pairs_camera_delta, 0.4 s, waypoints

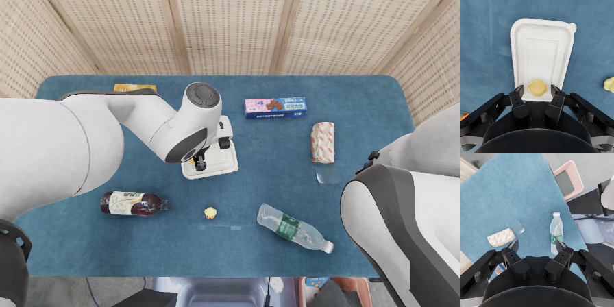R 273 84 526, 1 35 93, -51 81 -30, 85. L -111 9 774, -18 39 90, 25 91 -34, 62. Camera 760, 1 -35 -94

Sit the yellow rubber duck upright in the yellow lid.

R: position x=+10 y=-33 z=+55 rotation rx=+0.0 ry=+6.0 rz=+16.1 | L: position x=+10 y=+8 z=-35 rotation rx=+0.0 ry=+0.0 rz=+0.6 grip=-1
